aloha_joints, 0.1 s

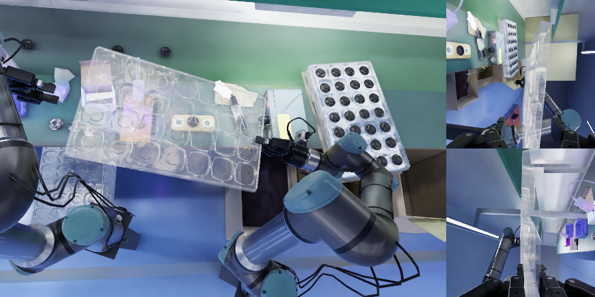R joints 65 -71 109 -14 -33 67, 402 -102 307, -10 97 23, 3 23 -97, 19. L joints 136 -86 90 -27 -144 -109, 278 472 421, 20 -95 -23, 5 -22 97, 60. Camera -2 20 1180, 36 -3 -93, 30 -94 14
[2.370, -1.504, 1.568, -0.464, -2.509, -1.903, 0.68, 1.126, -1.231, 1.894, -0.237, -0.584, 1.162, 0.21]

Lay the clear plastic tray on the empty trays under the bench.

[2.370, -1.504, 1.568, -0.464, -2.509, -1.902, 0.68, 1.170, -1.223, 1.930, -0.258, -0.544, 1.208, 0.00]
